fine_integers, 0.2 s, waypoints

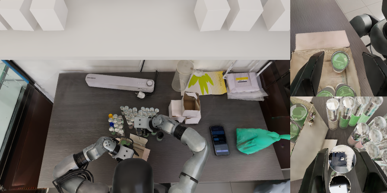R 299 10 110, 1 66 -75, 100 -3 -1, 29. L 146 27 121, -36 -70 -61, -90 44 3, 51. Camera 53 -16 1038, 42 -1 -91, 0 -100 1
29925,1045,11008,-18293,-17776,-6813,2900,14572,2679,12059,12299,-19392,5700,5096

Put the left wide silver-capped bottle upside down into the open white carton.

29909,1400,13093,-18588,-17493,-7102,0,14787,3149,13106,12437,-18696,5888,5238
